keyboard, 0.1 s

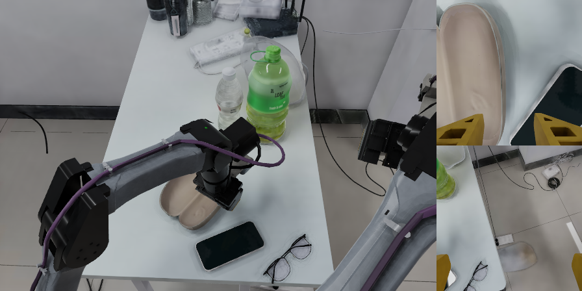R 282 442 338, 24 73 64, 94 1 -35, 93. L -15 716 424, 7 99 14, 81 3 -59, 34. Camera 806, -2 78 63, 100 3 0

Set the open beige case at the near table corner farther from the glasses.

L> x1
